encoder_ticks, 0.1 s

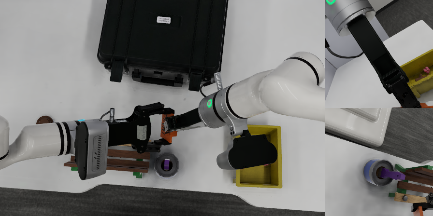R joints 63 88 -149 -73 -77 -50 26, 310 -1 170, -8 47 -88, -28 83 47, 15. L joints -31 -84 156 78 6 22 -13, 311 15 167, 28 -84 -47, -86 0 -50, 61. Camera 156 3 975, 23 2 -97, 10 -99 0
2759,3049,353,1221,1177,1483,2347,15,1697,1094,3823,2941,2119,2298,1903,61

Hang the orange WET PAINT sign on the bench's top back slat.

2759,3048,354,1221,1177,1484,2347,0,1707,1115,3817,2957,2129,2306,1893,61
